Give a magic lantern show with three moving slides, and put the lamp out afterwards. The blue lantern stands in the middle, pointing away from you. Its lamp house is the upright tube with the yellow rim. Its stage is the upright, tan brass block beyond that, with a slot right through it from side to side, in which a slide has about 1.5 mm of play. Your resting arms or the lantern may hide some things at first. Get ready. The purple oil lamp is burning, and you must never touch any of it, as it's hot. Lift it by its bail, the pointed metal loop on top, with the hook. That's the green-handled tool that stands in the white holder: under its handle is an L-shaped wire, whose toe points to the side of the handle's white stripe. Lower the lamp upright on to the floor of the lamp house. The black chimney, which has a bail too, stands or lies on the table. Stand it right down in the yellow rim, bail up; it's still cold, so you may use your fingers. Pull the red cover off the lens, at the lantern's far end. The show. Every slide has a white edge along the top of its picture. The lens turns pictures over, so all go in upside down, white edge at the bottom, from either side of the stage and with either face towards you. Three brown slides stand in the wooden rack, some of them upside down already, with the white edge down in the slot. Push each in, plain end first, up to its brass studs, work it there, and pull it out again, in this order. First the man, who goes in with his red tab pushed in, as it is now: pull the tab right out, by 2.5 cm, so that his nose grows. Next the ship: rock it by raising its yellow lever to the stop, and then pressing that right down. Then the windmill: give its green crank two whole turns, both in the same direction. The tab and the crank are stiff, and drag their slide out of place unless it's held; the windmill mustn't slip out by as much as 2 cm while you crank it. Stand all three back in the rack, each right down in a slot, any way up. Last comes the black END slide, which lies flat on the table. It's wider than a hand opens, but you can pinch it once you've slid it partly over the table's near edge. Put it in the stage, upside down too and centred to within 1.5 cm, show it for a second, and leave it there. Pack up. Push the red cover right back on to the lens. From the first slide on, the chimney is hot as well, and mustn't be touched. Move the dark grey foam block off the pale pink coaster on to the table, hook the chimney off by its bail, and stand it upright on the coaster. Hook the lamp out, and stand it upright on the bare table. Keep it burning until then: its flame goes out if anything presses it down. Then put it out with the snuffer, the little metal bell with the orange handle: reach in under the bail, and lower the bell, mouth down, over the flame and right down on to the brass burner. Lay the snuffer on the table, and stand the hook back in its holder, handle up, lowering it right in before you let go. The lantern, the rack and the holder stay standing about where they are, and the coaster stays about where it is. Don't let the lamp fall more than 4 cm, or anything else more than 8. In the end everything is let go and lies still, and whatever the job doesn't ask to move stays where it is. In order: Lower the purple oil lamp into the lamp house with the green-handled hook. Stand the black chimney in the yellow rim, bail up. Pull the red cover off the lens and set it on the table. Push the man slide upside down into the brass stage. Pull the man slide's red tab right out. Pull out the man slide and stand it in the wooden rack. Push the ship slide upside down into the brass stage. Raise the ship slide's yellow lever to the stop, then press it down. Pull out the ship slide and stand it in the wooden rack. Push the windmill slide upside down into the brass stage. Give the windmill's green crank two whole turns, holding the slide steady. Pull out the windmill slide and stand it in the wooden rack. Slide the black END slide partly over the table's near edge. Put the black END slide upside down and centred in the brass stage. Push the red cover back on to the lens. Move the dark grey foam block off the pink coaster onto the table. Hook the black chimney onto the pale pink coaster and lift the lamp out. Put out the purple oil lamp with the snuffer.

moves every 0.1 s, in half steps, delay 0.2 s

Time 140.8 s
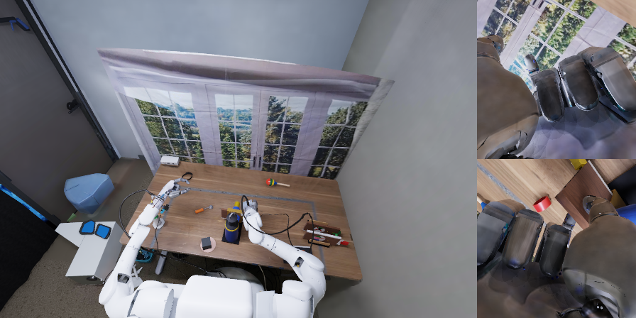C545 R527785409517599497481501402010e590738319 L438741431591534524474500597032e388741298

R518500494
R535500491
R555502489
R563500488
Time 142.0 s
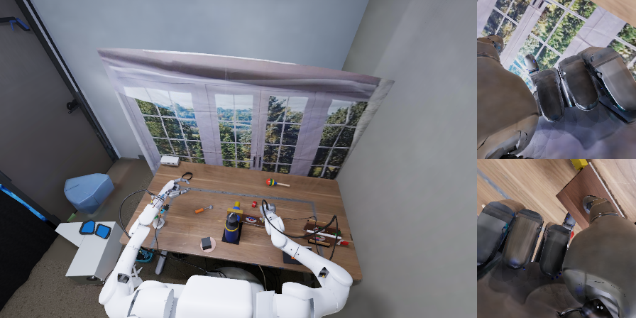C545 R554786403516599496481499402010e610726303 L438741431591534524474500597032e388741298

R587484506506500499493
R602476521508500497493
R624466535512500497493
R630464538512498497493
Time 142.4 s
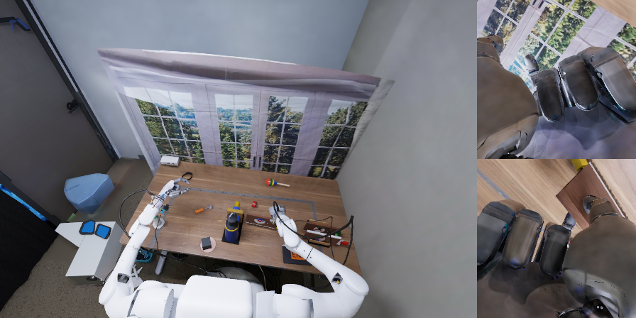C545 R569785401516599497482500402010e618716295 L438741431591534524474500597032e388741298

R640464535510498497493e519436464
R638466533508498497493e511448471
R643470527508502497493
R643472525508502497493
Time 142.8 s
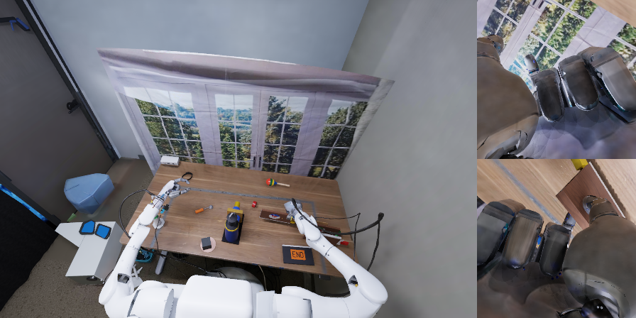C545 R592779407516599503486505401010e623702288 L438741431591534524474500597032e388741298

R642480517506502497493
R646482513
R647488506
R647490506e493546515
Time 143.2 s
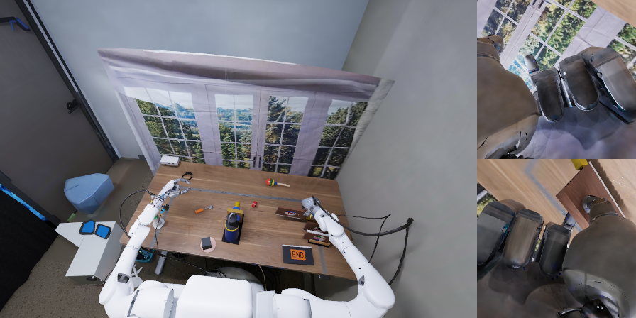C545 R618776410517598506487508401010e624698286 L438741431591534524474500597032e388741298

R644502499498508500493e488558527
R644506493498512500493
R630510490496512500493
R609524482492512501493
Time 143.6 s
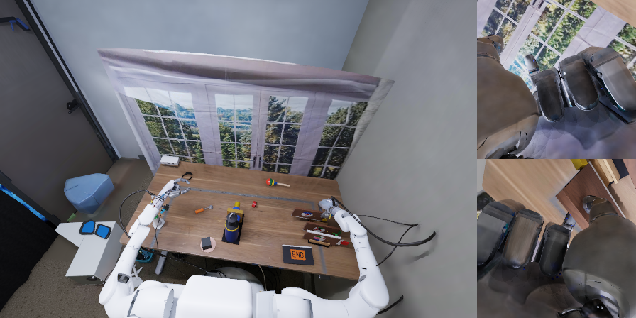C545 R645777409517598503486506401010e622705289 L438741431591534524474500597032e388741298

R573524485494510501493
R548512494496508500493
R520504500
R506498503
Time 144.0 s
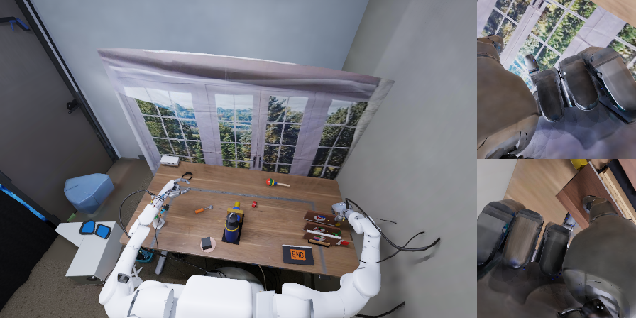C545 R663782405517598497480500402010e620708299 L438741431591534524474500597032e388741298

R502496504
R502498504
R504498502
hold
